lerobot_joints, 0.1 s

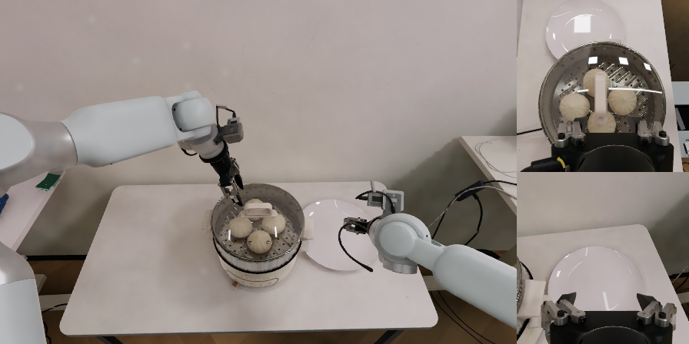R joints 45 9 -86 126 128 -20 59, 484 -335 280, 61 -10 -79, -17 -99 0, 89. L joints -58 -71 100 -77 -71 29 55, 545 9 339, 1 -31 -95, -100 0 -1, 60. Camera 13 -37 1001, 68 0 -73, -1 -100 0
{"right_j1.pos": 44.7, "right_j2.pos": 9.3, "right_j3.pos": -86.2, "right_j4.pos": 126.3, "right_j5.pos": 128.5, "right_j6.pos": -19.8, "right_j7.pos": 58.6, "right_grip.pos": 99, "left_j1.pos": -58.2, "left_j2.pos": -70.9, "left_j3.pos": 99.8, "left_j4.pos": -76.6, "left_j5.pos": -71.3, "left_j6.pos": 29.5, "left_j7.pos": 55.2, "left_grip.pos": 67}

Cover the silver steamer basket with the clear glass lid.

{"right_j1.pos": 44.7, "right_j2.pos": 9.3, "right_j3.pos": -86.2, "right_j4.pos": 126.3, "right_j5.pos": 128.5, "right_j6.pos": -19.8, "right_j7.pos": 58.6, "right_grip.pos": 100, "left_j1.pos": -60.0, "left_j2.pos": -71.3, "left_j3.pos": 101.9, "left_j4.pos": -76.8, "left_j5.pos": -73.0, "left_j6.pos": 28.1, "left_j7.pos": 55.4, "left_grip.pos": 66}
